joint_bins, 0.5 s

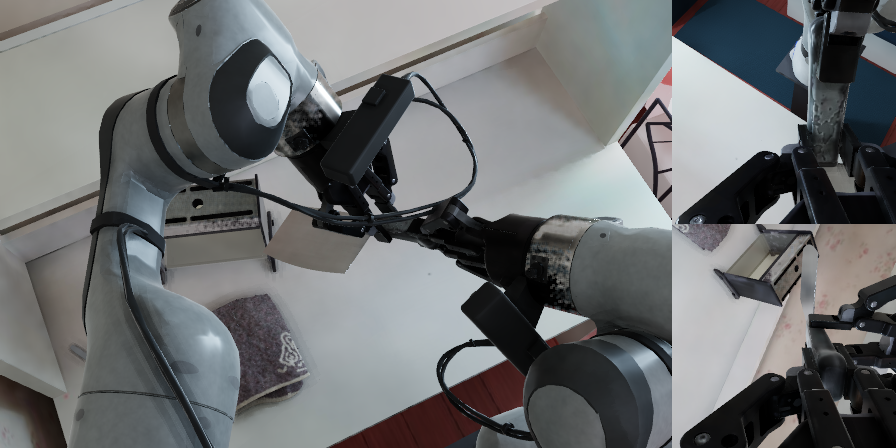R joints -18 -86 7 -157 41 107 42, 279 -162 528, 66 37 -66, 53 39 75, 19. L joints -17 -1 -14 -96 -36 78 -67, 319 -136 493, -53 -34 -78, -55 84 1, 25. Camera 53 59 1256, 35 -17 -92, -44 -90 0

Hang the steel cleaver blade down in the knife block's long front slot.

128 128 128 128 128 128 128 0 128 128 128 128 128 128 128 127
